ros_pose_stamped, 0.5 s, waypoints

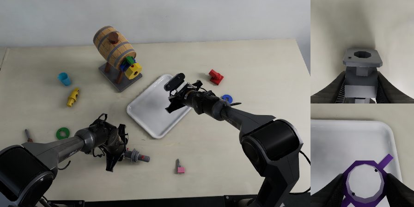R 426 -98 72, 56 28 -78, 62 -77 17, 51. L 211 121 29, -1 -8 -100, 97 -24 1, 34. Camera 2 -4 857, 44 -1 -90, -3 -100 0
right_pose: {position: {x: 0.4261, y: -0.0977, z: 0.0720}, orientation: {x: -0.879, y: -0.340, z: -0.332, w: 0.032}}
right_gripper: {position: 0.0515}
left_pose: {position: {x: 0.2105, y: 0.1210, z: 0.0288}, orientation: {x: 0.788, y: 0.615, z: -0.026, w: 0.028}}
left_gripper: {position: 0.0337}

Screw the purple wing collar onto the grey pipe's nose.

right_pose: {position: {x: 0.4195, y: -0.0802, z: 0.1662}, orientation: {x: -0.777, y: -0.372, z: -0.505, w: 0.049}}
right_gripper: {position: 0.0386}
left_pose: {position: {x: 0.2088, y: 0.1218, z: 0.0256}, orientation: {x: 0.787, y: 0.616, z: -0.028, w: 0.024}}
left_gripper: {position: 0.0205}
